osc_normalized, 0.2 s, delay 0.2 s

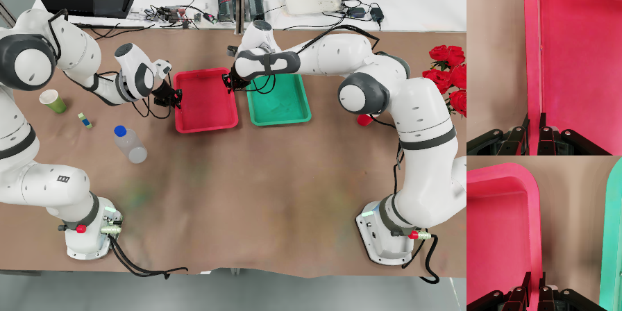R 562 37 40, -4 31 -95, 14 -94 -31, 13. L 474 271 39, 6 -31 -95, 14 -94 32, 13. Camera -239 5 1034, 43 2 -90, 2 -100 -1

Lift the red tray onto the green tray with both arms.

[0.016, -0.132, 0.096, 0.000, 0.000, 0.000, 1.00, 0.021, -0.131, 0.096, 0.000, 0.000, 0.000, 0.99]
